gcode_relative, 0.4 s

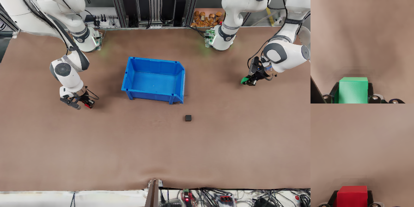R 516 -433 41, 16 -8 -98, -44 -90 0, 35. L 337 643 35, -12 -21 -97, -92 38 3, 34. Camera 829 27 939, -34 -2 -94, 0 100 -2

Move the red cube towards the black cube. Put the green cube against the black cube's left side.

T1 G91 G1 X14.1 Y77.3 Z50.2 A0.1 B0.0 C8.6 S0.0
T2 G91 G1 X47.8 Y-59.7 Z51.7 A-0.1 B-0.3 C4.1 S0.3
